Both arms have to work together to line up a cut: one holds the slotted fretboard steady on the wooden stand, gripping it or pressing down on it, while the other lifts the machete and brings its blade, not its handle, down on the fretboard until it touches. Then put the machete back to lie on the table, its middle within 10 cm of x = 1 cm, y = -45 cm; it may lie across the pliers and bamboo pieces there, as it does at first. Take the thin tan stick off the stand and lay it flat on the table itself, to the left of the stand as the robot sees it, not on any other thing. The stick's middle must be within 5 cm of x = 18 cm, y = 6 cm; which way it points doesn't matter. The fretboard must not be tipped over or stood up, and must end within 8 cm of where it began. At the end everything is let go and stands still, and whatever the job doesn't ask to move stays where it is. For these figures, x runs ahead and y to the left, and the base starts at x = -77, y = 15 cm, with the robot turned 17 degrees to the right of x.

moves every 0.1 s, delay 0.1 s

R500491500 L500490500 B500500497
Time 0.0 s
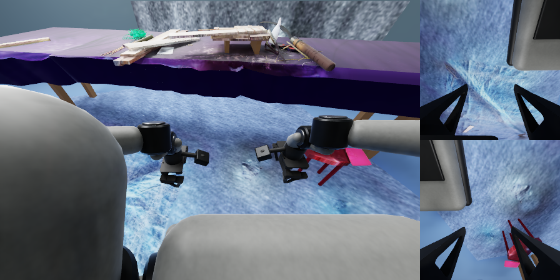C546 R562614322502600501500499600089e616527268 L471617319500600500500500400089e416528267

R499484499 L502481498
R499469499 L502465499
R499460499 L502455499
R499455500e494465486 L501451499e506462484
R500456500e492465484 L501451498e508461482
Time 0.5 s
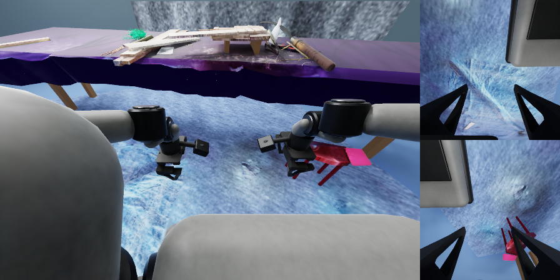C546 R562601322502600501500499600089e616520265 L472603320501600500500500400090e416521263

R501464502 L501459500
R501473501 L500468501
R500488498 L501486497
R499497498 L503496496e503493497
R497501497 L504499496e503495499
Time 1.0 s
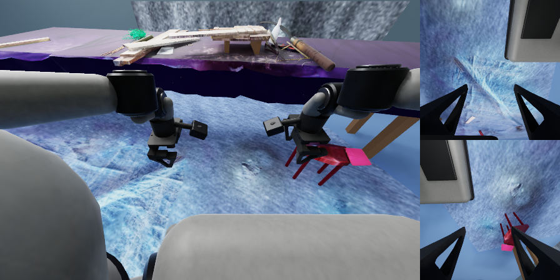C546 R563587323503600502501498600089e614510260 L471589320500600501501501400090e418510257

R497502497e498496500 L502499499
R497502497 L504499499
L503500499
R498501501 L503500499
R499502499 L502500499
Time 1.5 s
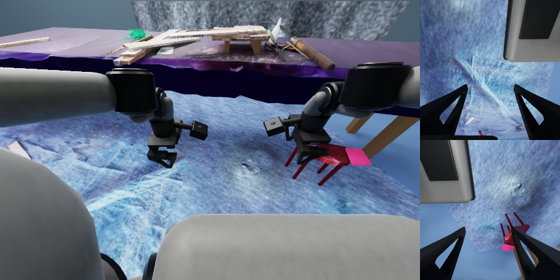C546 R563587322503600501501499600089e613509259 L471589319500600500500500400090e419509257

hold
hold
hold
R500494500e500493500 L500493500e500493500
R500486500e500486500 L500486500e500486500
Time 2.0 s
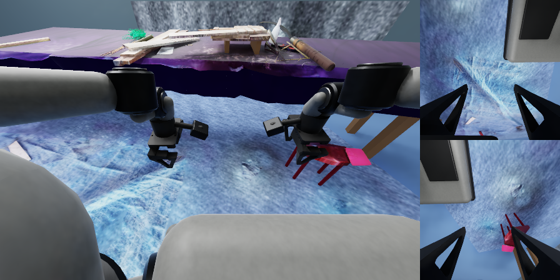C546 R562587322502600501500499600089e613509259 L471588319501600500500500400090e419508257

R500480501e501481501 L499482501e499481501
R500478500e501477502 L498480500e499478503
R500478500e502476503 L499479500e498477503
R501479498e502476504 L499479498e497476504
R500478499e502476503 L499478499e498476503
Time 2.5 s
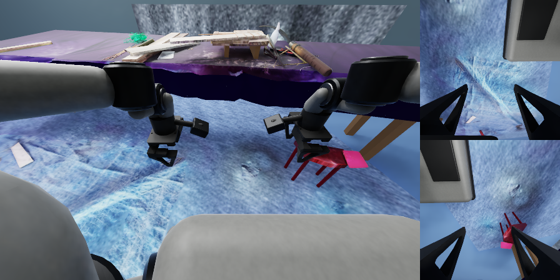C546 R562585323502600501500499600089e613508259 L472586319501600500500500400090e419507256

R501478500e502476503 L498478500e498476504
R501478499e503475504 L499479498e497475504
R501477499e502475503 L499478499e498475504
R501477500e503476503 L499478500e497476504
R500478498e503475504 L499480498e497476505
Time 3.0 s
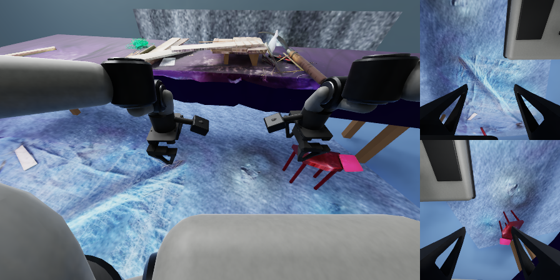C546 R562585323502600502500498600089e612507258 L472585320501600501500501400090e420507256

R501478498e503475503 L498478498e497475504
R500476499e503475504 L498478500e497475504
R500478498e503475505 L499480498e497475506
R501477498e503474504 L499478499e497475505
R501475500e502475502 L498477500e498475503
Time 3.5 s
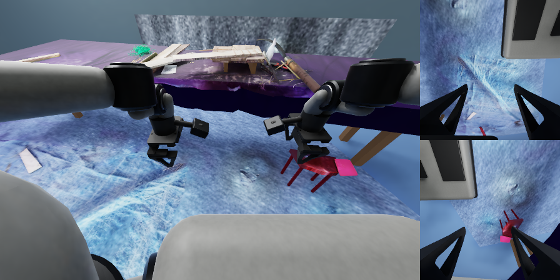C546 R562586322502600501500499600089e613508259 L472587319501600500500500400090e419508256

R501477500e502476503 L498478500e498476503
R501478498e503475504 L499478499e497475504
R501476499e502475503 L499478499e498475504
R500476500e502475503 L499478500e497476504
R501478498e503475504 L499479498e497475505
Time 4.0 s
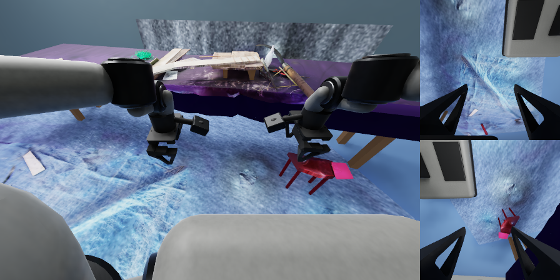C546 R562585323502600502500498600089e612507258 L472585320501600501500501400090e420507256

R501477499e503475503 L498478498e497475504
R500476499e502475502 L498476501e498475502
R500477499e502476502 L498478501e498476503
R500477499e503475503 L499478499e498476504
R501478498e502476503 L499478499e498476503
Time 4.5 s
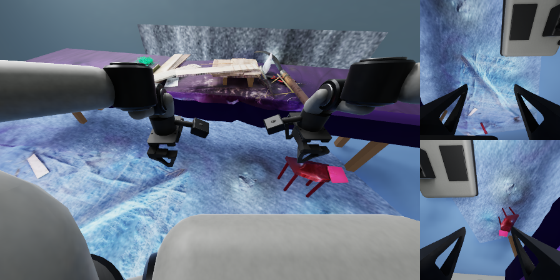C546 R562586322502600501500499600089e613508259 L472586319501600500500500400090e419507256

R500477500e502476503 L498478500e498476504
R501478499e503475504 L498479499e497475505
R501477499e502475503 L499478499e498475504
R500476499e502475502 L499476501e499476503
R500476500e502476502 L499478501e498477503
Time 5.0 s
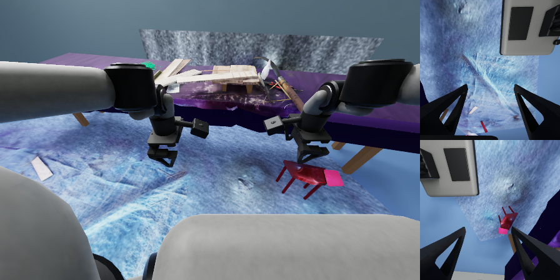C546 R562586322502600501500499600089e613508259 L472586320501600501500501400090e419508256

R501477499e502476503 L498480498e497476504
R501477499e502476502 L498478499e498476502
R501477500e502476502 L498477501e498476503
R501478498e503475503 L499479498e497476504
R501477499e502475503 L499478498e498475503
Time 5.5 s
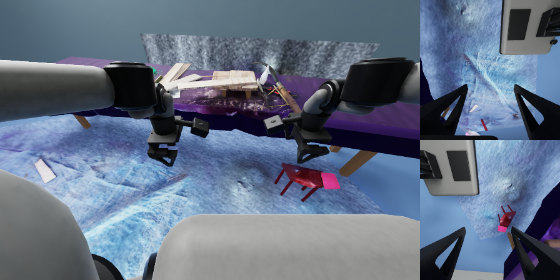C546 R562586322502600501500499600089e613508259 L472586320501600500500500400090e419508256

R501477500e502476503 L499478500e498476504
R501478499e503475504 L499479498e497475505
R501477499e502475503 L498479498e498475504
R501477500e503476503 L498479499e497476504
R501478498e503475505 L498480498e497475505
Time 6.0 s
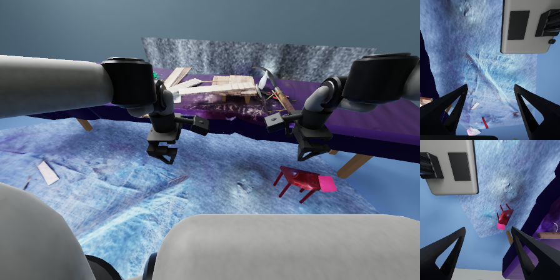C546 R562585323502600502500498600089e612507258 L472585320501600501500501400090e420507256

R501478498e503476503 L498479499e497476504
R500482500e502483502 L499484501e498483503
R500491500e502491503 L499493501e498491503
R500497498e502495504 L499498499e497495504
R501498498e502495504 L498500498e497496504
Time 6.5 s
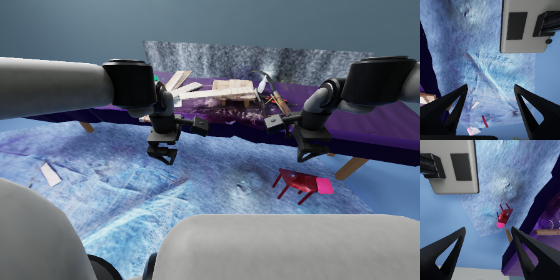C546 R562585323502600502500498600089e613507259 L472585320501600501499501400090e420507256

R501499498e503496504 L498500498e497497504
R501498499e503496504 Le497496505
R500499498e503496504 Le497496505
Re502496504 Le497496505
Re503496504 Le497496505
Re503496504 Le497496505
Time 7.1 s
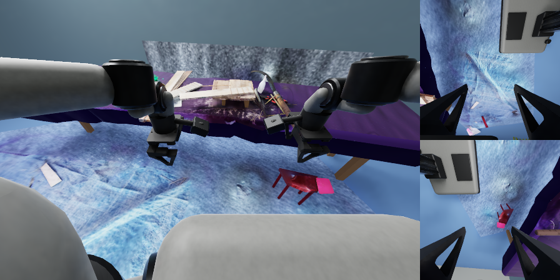C546 R562585322502600501500499600089e613507259 L472585320501600501499501400090e420507256

Re503496504 Le497496505
B505499500
B510497500
B515496500
B518495500
B519495500
B519495500
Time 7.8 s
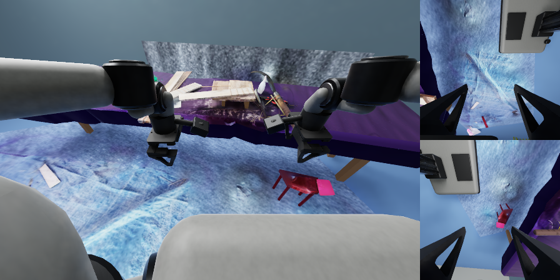C546 R562585322502600501500499600089e613507258 L472586319501600500500500400090e420507256

B519495500
B519494500
B519494500
B519494500
B519494500
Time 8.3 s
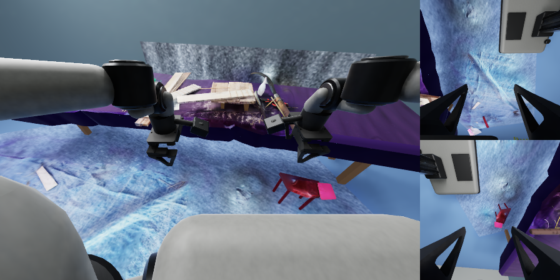C546 R562585322502600501500499600089e612507259 L472586319501600500500500400090e419507256

B519495500
B519495500
B519495500
B519494500
B519494500
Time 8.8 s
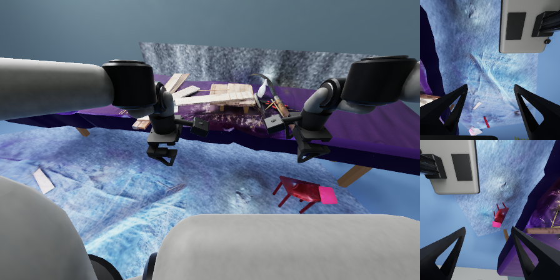C546 R562585322502600501500499600089e613507258 L472586319501600500500500400090e420507256

B519494500
B519494500
B519494500
B519495500
B519495500
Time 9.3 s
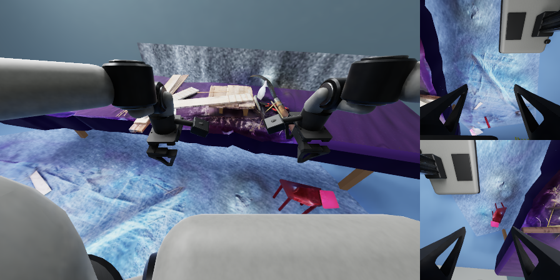C546 R562585322502600501500499600089e612507258 L472586319501600500500500400090e419507256

B519495500
B519494500
B519494500
B519494500
B519494500
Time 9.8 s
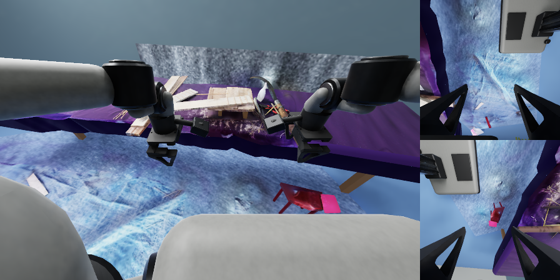C546 R562585322502600501500499600089e612507258 L472586319501600500500500400090e419507256

B519495500
B519495500
B519495500
B519494500
B519494500
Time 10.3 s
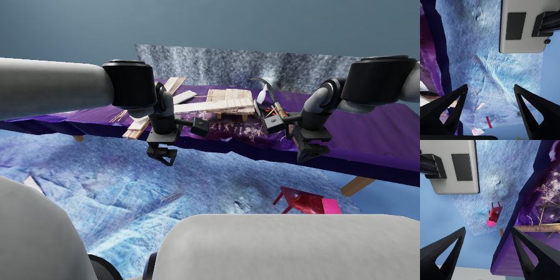C546 R562585322502600501500499600089e613507258 L472586319501600500500500400090e420507256

B519494500
B519494500
B519495500
B519495500
B519495500
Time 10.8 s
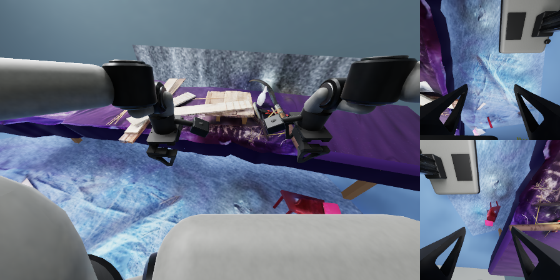C546 R562585322502600501500499600089e613507258 L472586319501600500500500400090e420507256

B519494500
B519494500
B519494500
B519494500
B519495500
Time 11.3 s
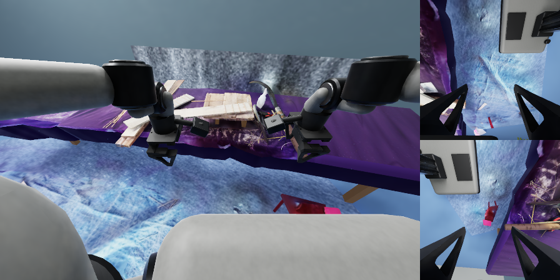C546 R562585322502600501500499600089e612507258 L472586319501600500500500400090e419507256

B519495500
B519495500
B519494500
B519494500
B519494500
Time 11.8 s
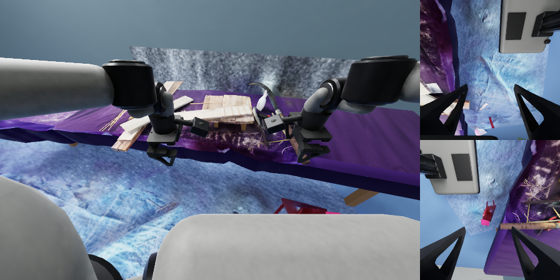C546 R562585322502600501500499600089e612507258 L472586319501600500500500400090e419507256

B519494500
B519494500
B519495500
B519495500
B519495500
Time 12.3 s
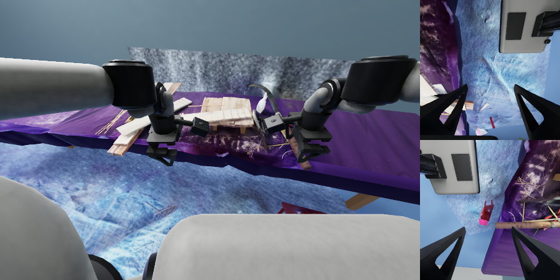C546 R562585322502600501500499600089e613507258 L472586319501600500500500400090e420507256

B519494500
B519494500
B519494500
B519494500
B519495500
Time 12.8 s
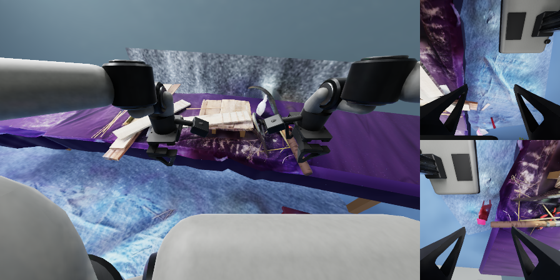C546 R562585322502600501500499600089e612507258 L472586319501600500500500400090e419507256

B519495500
B519495500
B519494500
B519494500
B520494500
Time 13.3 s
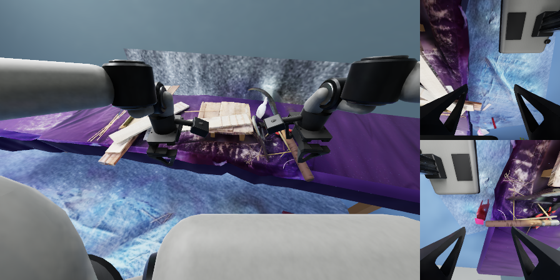C546 R562585322502600501500499600089e612507259 L472586319501600500500500400090e419507256

B520494500
B520494500
B519495500
B519495500
B519495500
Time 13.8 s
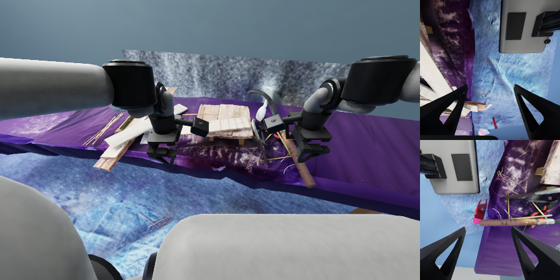C546 R562585322502600501500499600089e613507259 L472586319501600500500500400090e420507256

B519494500
B519494500
B519494500
B519494500
B519495500
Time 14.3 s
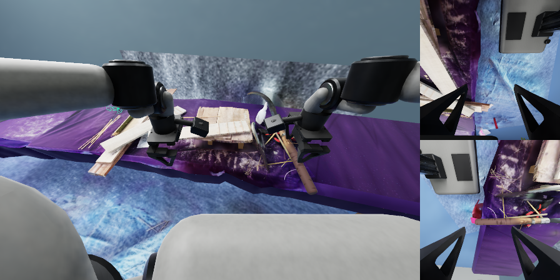C546 R562585322502600501500499600089e612507258 L472586319501600500500500400090e419507256

B519495500
B519495500
B519494500
B519494500
B519494500
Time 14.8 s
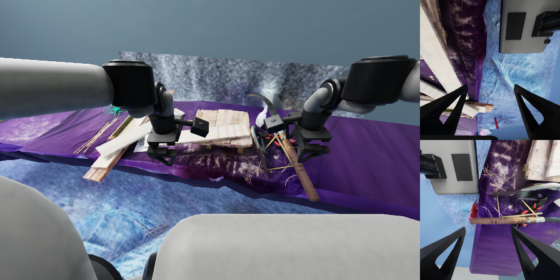C546 R562585322502600501500499600089e612507258 L472586319501600500500500400090e419507256

B519494500
B519495500
B519495500
B519495500
B519494500
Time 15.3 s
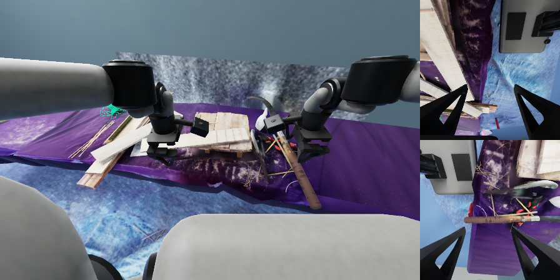C546 R562585322502600501500499600089e613507258 L472586319501600500500500400090e419507256

B514495500
B509496500
B505498500
hold
hold
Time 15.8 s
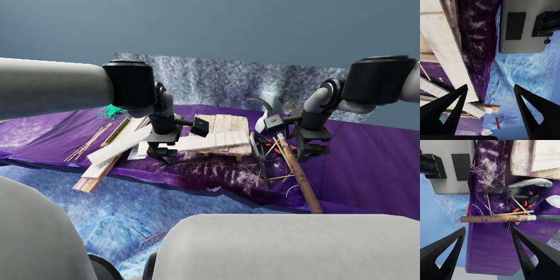C546 R562585322502600501500499600089e613507258 L472586319501600500500500400090e420507256

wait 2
R503500504500493500500 L502500503
R507502507500487500500 L504500505
R512503510500484500495 L507501509500499500493
R514505509499483499495 L509501512500499500493
R513506508499482499493e499496494 L511502515500499500491e510496519
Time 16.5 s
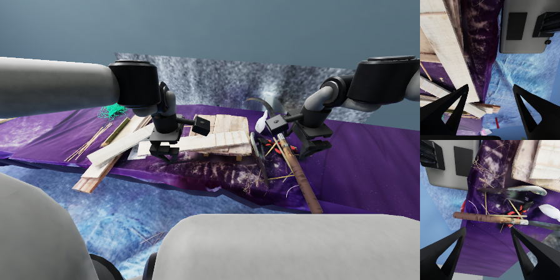C546 R563585325501600502480498598086e613507257 L473586322500600500501500400084e420508259

R513505509500482500500e498496496 L513502515500499500495e512495520
R513502511501482500495 L515499520502499500490
R511500513501481500500 L518500522502500500493
R512502513501481499495 L516502523502499500489
R513506510500482499500 L517505520501499500493
